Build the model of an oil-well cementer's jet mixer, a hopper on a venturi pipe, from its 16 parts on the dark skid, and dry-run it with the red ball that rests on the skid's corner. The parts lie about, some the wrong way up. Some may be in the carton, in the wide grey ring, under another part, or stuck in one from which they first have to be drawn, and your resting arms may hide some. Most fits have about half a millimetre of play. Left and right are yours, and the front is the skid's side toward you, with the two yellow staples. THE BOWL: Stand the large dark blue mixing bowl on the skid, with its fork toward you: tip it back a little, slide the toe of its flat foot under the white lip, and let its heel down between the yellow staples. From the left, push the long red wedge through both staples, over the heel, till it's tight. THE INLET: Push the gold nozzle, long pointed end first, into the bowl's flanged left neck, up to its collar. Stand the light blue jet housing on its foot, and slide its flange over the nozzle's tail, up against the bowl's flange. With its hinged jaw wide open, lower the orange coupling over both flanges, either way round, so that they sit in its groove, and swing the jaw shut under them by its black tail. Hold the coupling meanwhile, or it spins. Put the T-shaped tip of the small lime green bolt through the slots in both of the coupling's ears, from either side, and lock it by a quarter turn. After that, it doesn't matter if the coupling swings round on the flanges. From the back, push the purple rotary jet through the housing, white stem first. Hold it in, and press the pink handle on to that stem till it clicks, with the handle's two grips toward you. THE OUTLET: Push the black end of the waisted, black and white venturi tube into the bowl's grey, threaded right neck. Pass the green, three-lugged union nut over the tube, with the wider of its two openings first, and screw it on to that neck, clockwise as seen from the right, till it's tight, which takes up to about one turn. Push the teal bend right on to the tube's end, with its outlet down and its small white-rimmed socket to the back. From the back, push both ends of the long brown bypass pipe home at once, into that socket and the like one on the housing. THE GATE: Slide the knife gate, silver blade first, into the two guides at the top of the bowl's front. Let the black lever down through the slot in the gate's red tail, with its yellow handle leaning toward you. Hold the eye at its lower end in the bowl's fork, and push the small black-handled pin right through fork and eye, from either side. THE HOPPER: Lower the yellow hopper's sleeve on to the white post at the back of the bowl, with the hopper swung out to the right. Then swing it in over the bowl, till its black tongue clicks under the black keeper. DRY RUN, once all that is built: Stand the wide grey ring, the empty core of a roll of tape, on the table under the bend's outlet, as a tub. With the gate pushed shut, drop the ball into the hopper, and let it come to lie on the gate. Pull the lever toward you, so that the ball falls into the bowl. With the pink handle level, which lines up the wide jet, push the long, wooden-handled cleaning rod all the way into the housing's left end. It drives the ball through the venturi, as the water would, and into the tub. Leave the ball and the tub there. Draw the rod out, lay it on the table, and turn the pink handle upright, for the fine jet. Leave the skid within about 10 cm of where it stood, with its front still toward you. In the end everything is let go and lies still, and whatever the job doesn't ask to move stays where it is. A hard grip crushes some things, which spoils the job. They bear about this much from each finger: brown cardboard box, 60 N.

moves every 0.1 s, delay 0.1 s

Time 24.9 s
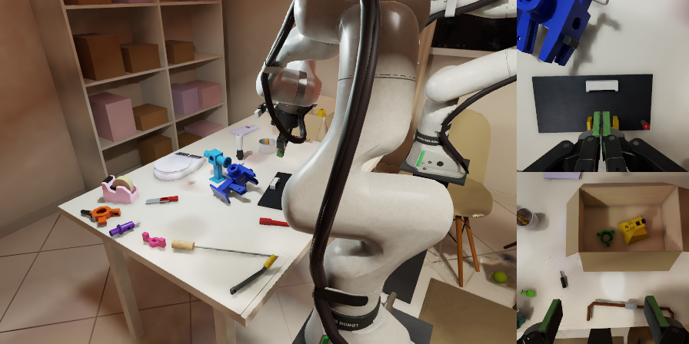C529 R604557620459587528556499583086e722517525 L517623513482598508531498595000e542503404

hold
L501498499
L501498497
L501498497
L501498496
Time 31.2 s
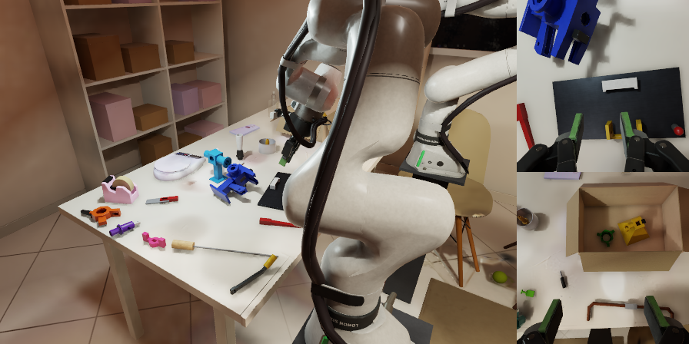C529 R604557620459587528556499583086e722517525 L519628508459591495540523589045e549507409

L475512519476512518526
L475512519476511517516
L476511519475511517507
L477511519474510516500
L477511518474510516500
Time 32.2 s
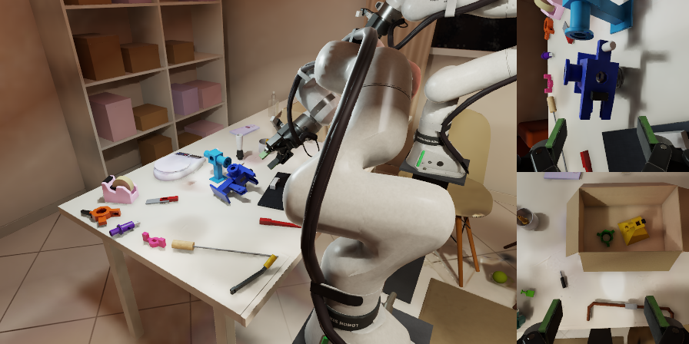C529 R604557620459587528556499583086e722517525 L501632514424556467535578551075e557536431

L493509511484503506500
L495507509486502505500
L495506508486502504500
L494505507485502504500
L493507506485501504500
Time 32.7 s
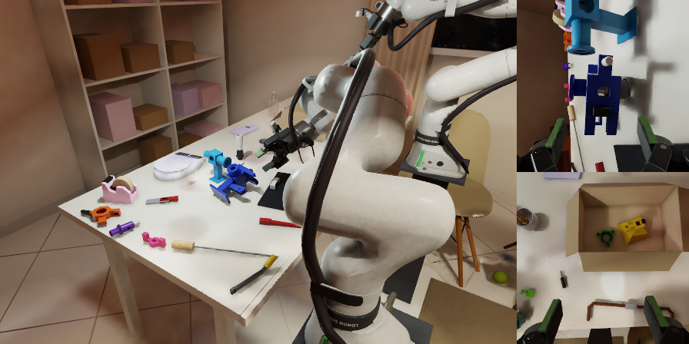C529 R604557620459587528556499583086e722517525 L497633517417543463528588538075e558550436

L493509505485501504500
L495510504488501502500
L498510503491500500500
L500508501493499499500
L501506500494499498500
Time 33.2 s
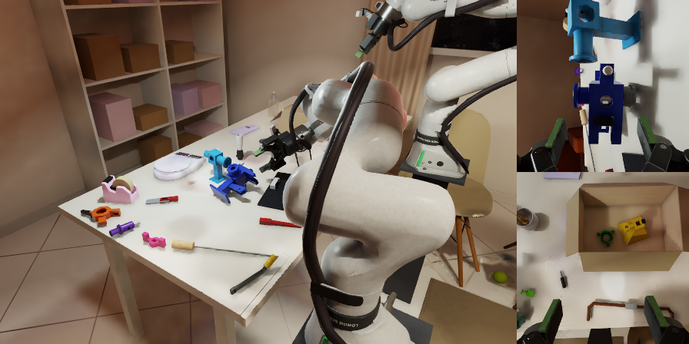C529 R604557620459587528556499583086e722517525 L494634519414534461524593529075e557558438

L501506499494499498500
L502506499494499498500
L502507500495499498500
L503506502497500498500
L504503503
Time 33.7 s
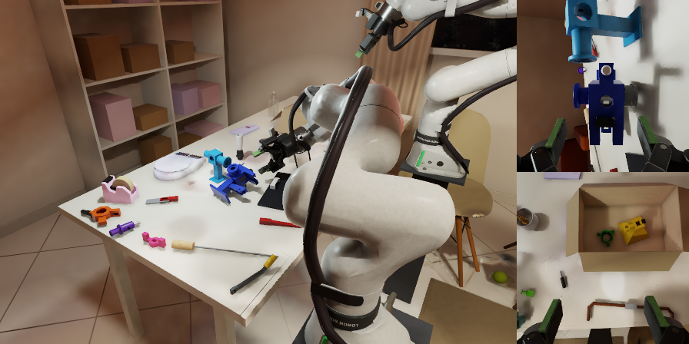C529 R604557620459587528556499583086e722517525 L494635518415532459523594525075e557561438

L505501502
L504499501
L503499500
L502500498
L501501497
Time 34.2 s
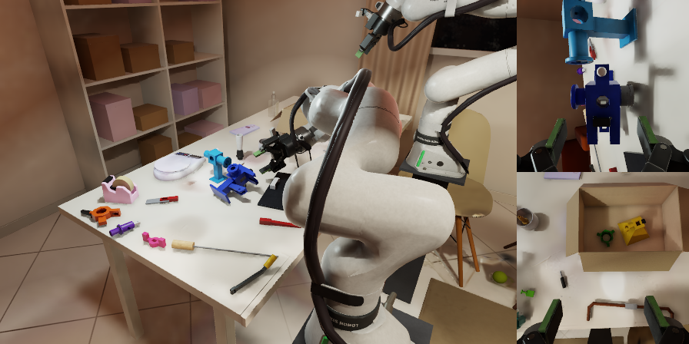C529 R604557620459587528556499583086e722517525 L495635519415532459525594524075e556564439

L500500497
L500500498
L500499498
L500499498
L500499498
L500499498
L500499498
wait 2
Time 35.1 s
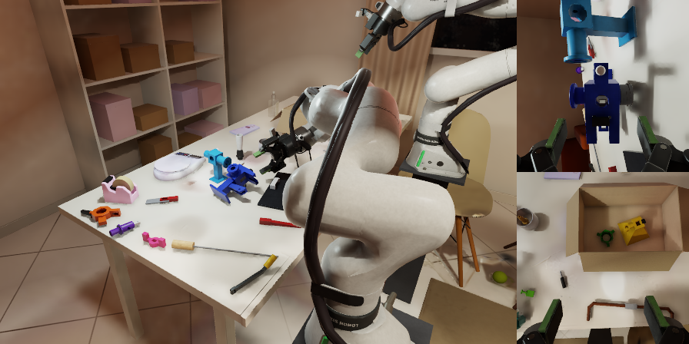C529 R604557620459587528556499583086e722517525 L495636519415533459525594524075e556564439

hold
hold
hold
L501501502
L501501502
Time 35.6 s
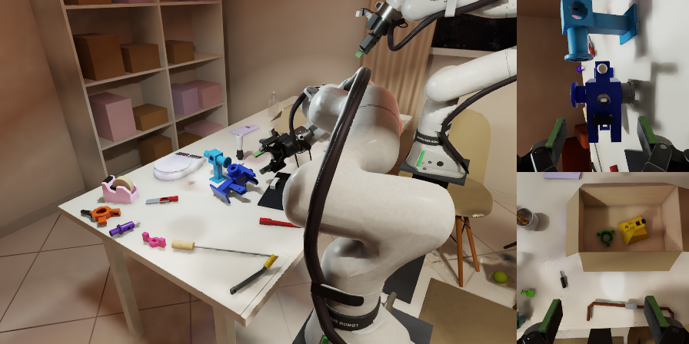C529 R604557620459587528556499583086e722517525 L495635518415533458525594523075e556563439

L500501502
hold
hold
hold
hold
L488504495501501500500
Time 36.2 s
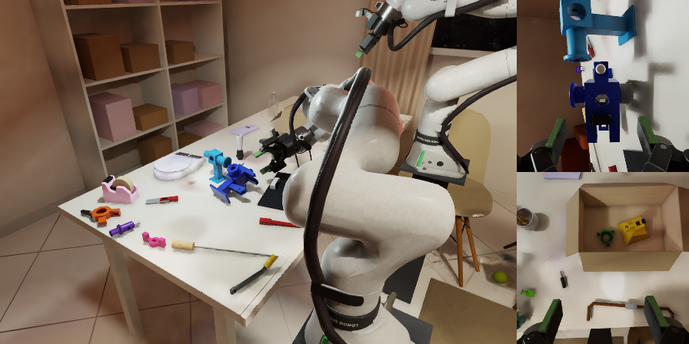C529 R604557620459587528556499583086e722517525 L495636518415534459526594524075e556562439

L477509489
L467511484
L462510481
L464507483
L469504486
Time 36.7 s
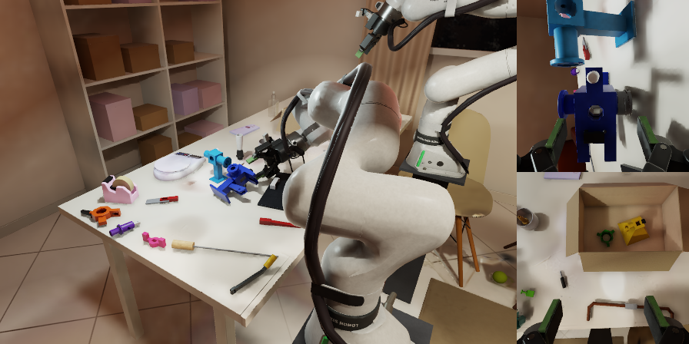C529 R604557620459587528556499583086e722517525 L487641515416535459526593525075e555559438

L480499492
L488496496
L494494500
L496493502
L496494502500503501460
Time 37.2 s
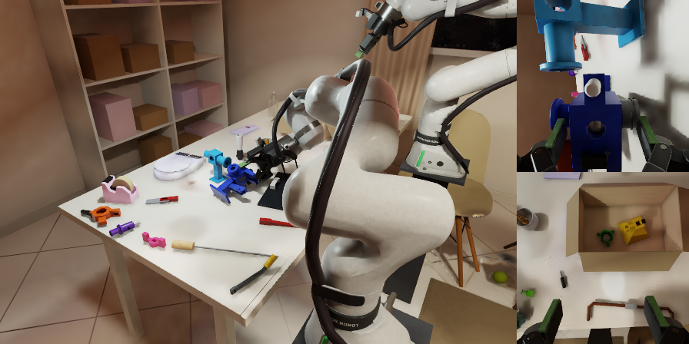C529 R604557620459587528556499583086e722517525 L482643511416536458527593525075e553556438

L496494503500503502460
L497495501500502501460
L499497500500501501460
L500499500500500500460
L500499500500500500460
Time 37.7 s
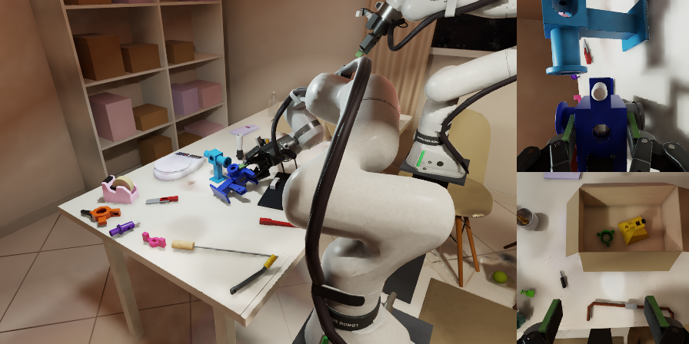C529 R604557620459587528556499583086e722517525 L481641512415535460527593525052e553554438

L500499500500500500460
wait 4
L500495501
L500491501
L500478501
L499466500
L498454499
L497447498
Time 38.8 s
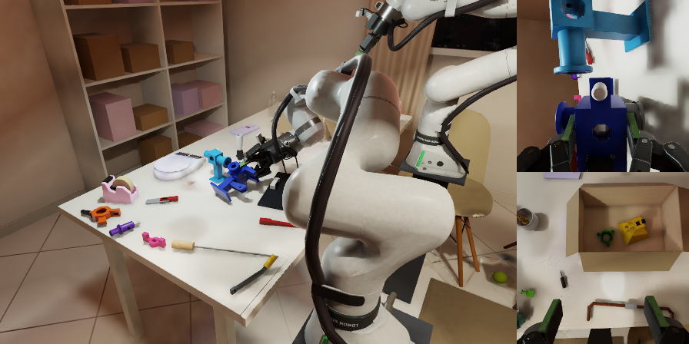C529 R604557620459587528556499583086e722517525 L481638512415536461527593526052e553552437

L498456496497500501490
L498469495496500501490
L499480494495500502490
L499487494494500503490
L499489495494500503490
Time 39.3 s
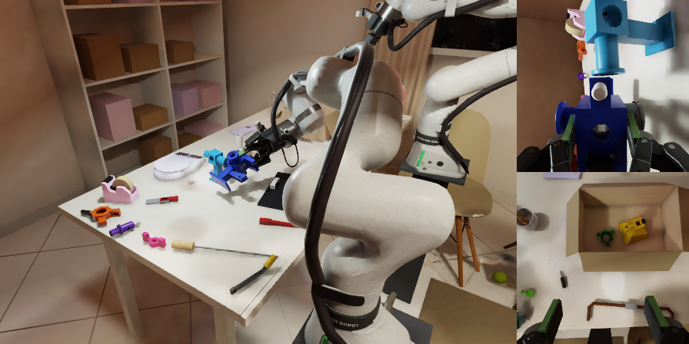C529 R604557620459587528556499583086e722517525 L481629513416538462528591529052e553544435

L498489497494500503490
L498489499496500502490
L498492501497500502490
L498494502
L498496503
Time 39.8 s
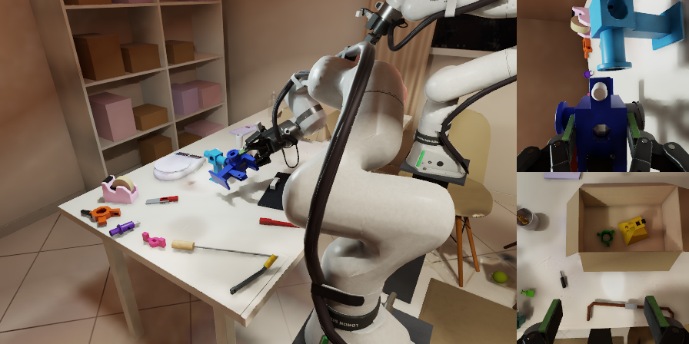C529 R604557620459587528556499583086e722517525 L481627511415535460527593524052e554544435

L499499504
L499501503
L500502502
L500503502
L499503501
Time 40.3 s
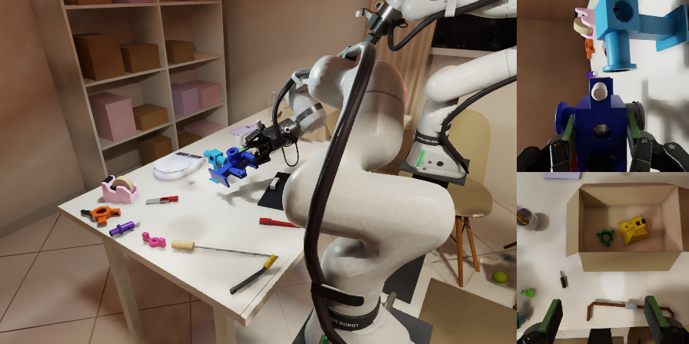C529 R604557620459587528556499583086e722517525 L481625512415534460526593524052e554544435

L499503501
L499502500
hold
hold
hold
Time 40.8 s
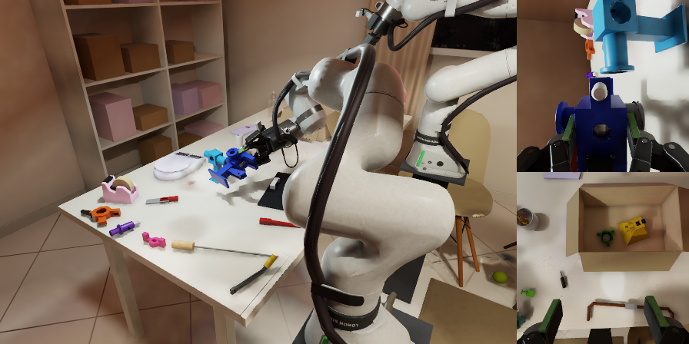C529 R604557620459587528556499583086e722517525 L481626512415534460526594524052e554544435

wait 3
L509498499507498495490
L518496499514497490490
L527493498521495486490
L533492497525494483490
L536491492526493481490
L538493489526492480490
L539494487525491480490
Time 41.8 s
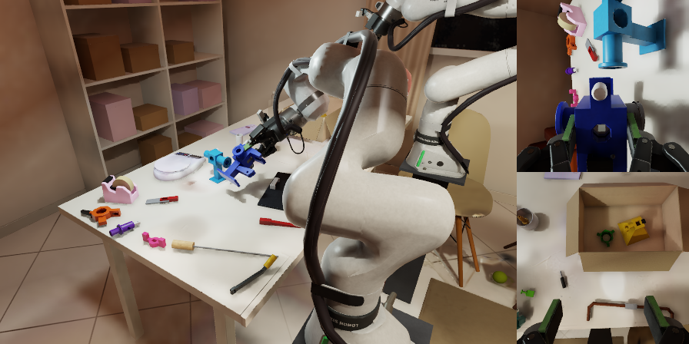C529 R604557620459587528556499583086e722517525 L487623515422552465535582544052e553535431

L540496486525490479490
L540496487525489479490
L540496488525489479490
L541494488524488479490
L542493489524487478490
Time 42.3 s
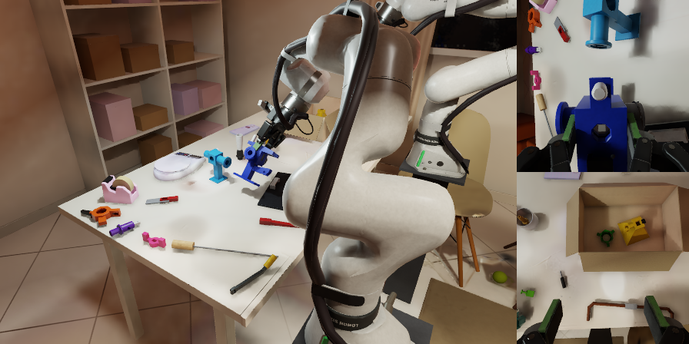C529 R604557620459587528556499583086e722517525 L498620514439575475544559567052e550520422

L543492489524486478490
L543491490523486478490
L543490490522485477490
L543490491521485477490
L535491492517488483490
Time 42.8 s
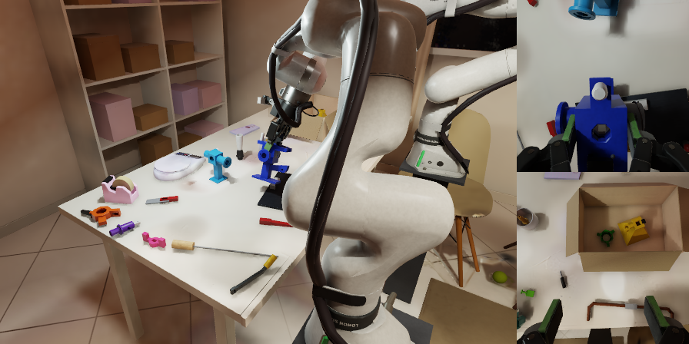C529 R604557620459587528556499583086e722517525 L509618513461591487544531584052e546509413

L532491493516489484490
L531492494515489485490
L531492495514489485490
L527492496513490487490
L523495497511491490490
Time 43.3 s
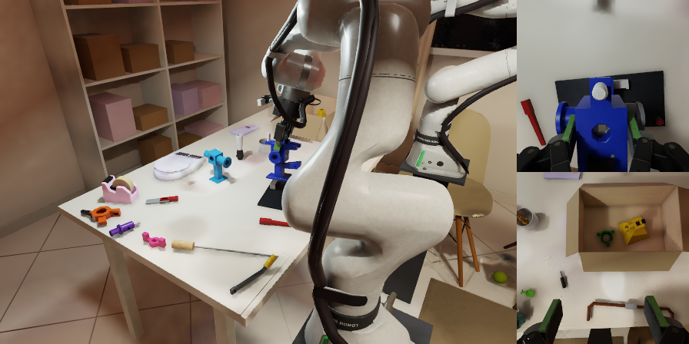C529 R604557620459587528556499583086e722517525 L516616512476597496539514591052e543504406

L520498497510492491490
L518501498509493492490
L518503499508493492490
L517503499508493493490
L515500500508494494490
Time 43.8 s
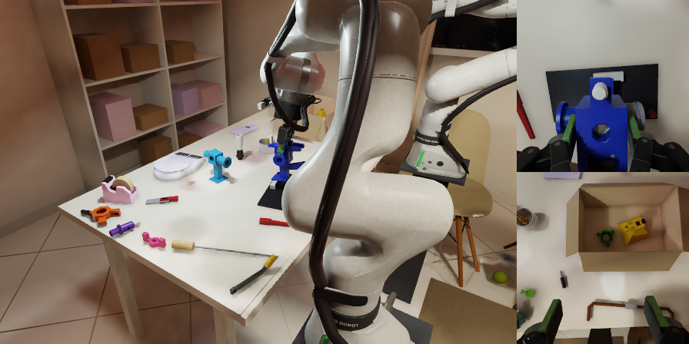C529 R604557620459587528556499583086e722517525 L519618512482598499537507593052e542503404

L514497501507494495490
L513495501507494495490
L513493501506494495490
L512493501506495495490
L512493501506495496490
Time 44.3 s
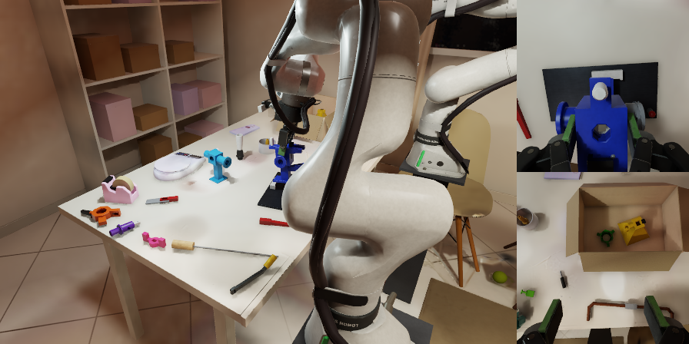C529 R604557620459587528556499583086e722517525 L520619512484599500536506593052e542502404

L510494500505496497490
L507495499504497498490
L504497498502498498490
hold
hold
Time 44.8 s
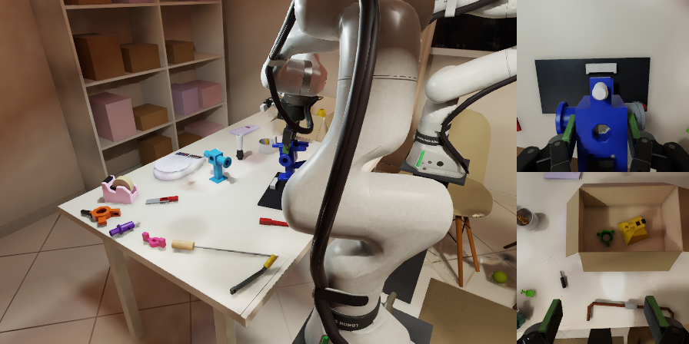C529 R604557620459587528556499583086e722517525 L523617512487599505532500595052e542501401

L499502501
L500502502
L500501503
L500501503
L499501503
L499501503
L499504503
L499506504
L498508504500501501490
L498510504
L498511504
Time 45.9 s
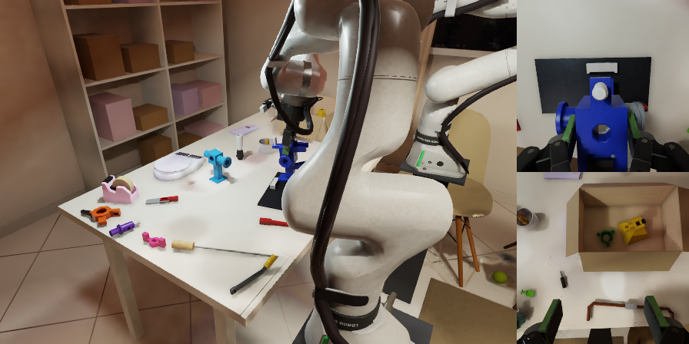C529 R604557620459587528556499583086e722517525 L523618511487599505531499595052e542501401

L498512504
L498513503
L498513503
L498514502
L498515502
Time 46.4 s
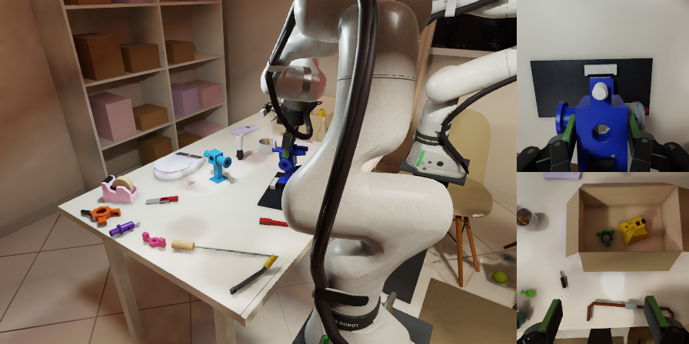C529 R604557620459587528556499583086e722517525 L523622512487599505532499595052e542502403

L497514502500501501490
L495512502
L493508504
L490505505501501502490
L488502506
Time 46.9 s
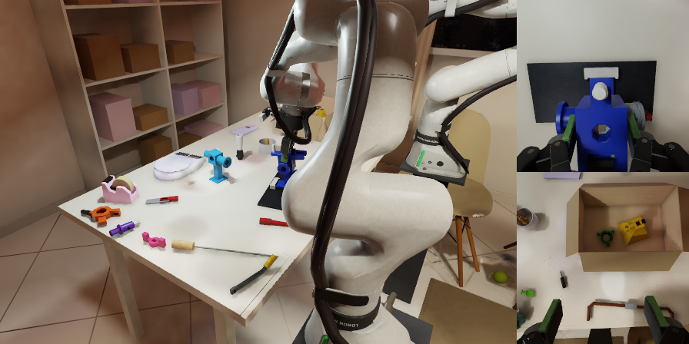C529 R604557620459587528556499583086e722517525 L522625512486599505532500595052e542503405

L487501507501502503490
L486500507501502503490
L485500508501502504490
L483500509501503504490
L481500510501503505490
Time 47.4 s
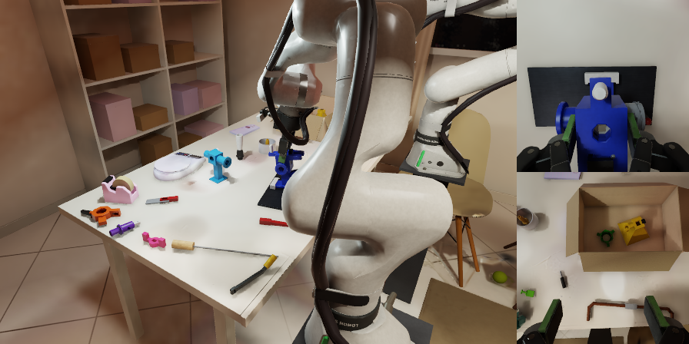C529 R604557620459587528556499583086e722517525 L520626512486599505531499595052e541504406

L478499511501503505490
L477499511501502505490
L478499511501502505490
L479499511501503506490
L478499511501503506490
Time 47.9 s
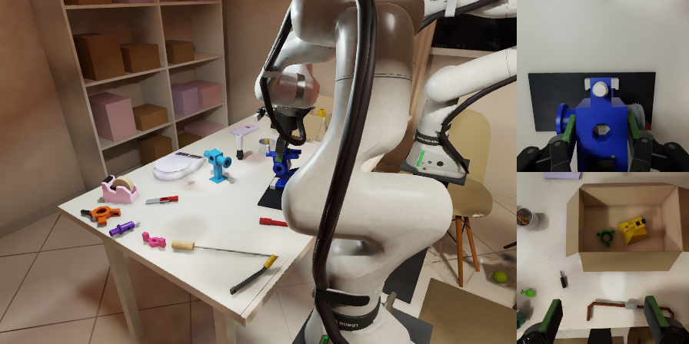C529 R604557620459587528556499583086e722517525 L517626513485599506530499595052e541504406

L479499510501503506490
L481500510501503505490
L483500509501503505490
L485500509501503504490
L485500508500502504490
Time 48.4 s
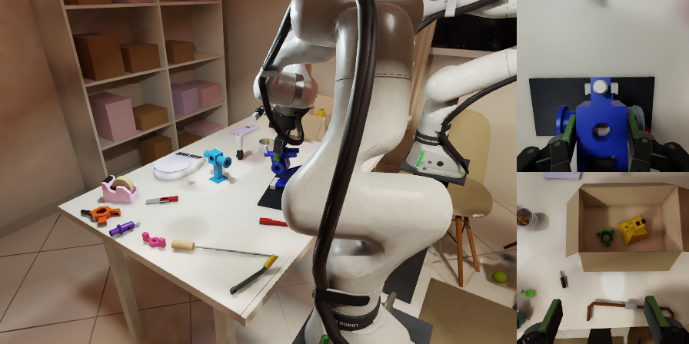C529 R604557620459587528556499583086e722517525 L516625514484599507531498595052e541504406

L486500508500502504490
L488500507500502504490
L492501506500502503490
L496501504
L498501503
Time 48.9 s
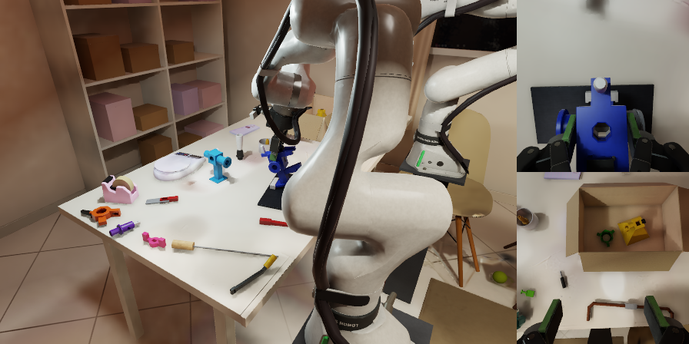C529 R604557620459587528556499583086e722517525 L512625515482598507532499595052e540505407

L498501503
L498501503
L500502502501501504490
L502502501502501507490
L505503500503501509490
L508503499503500510490
L511504498504500510490
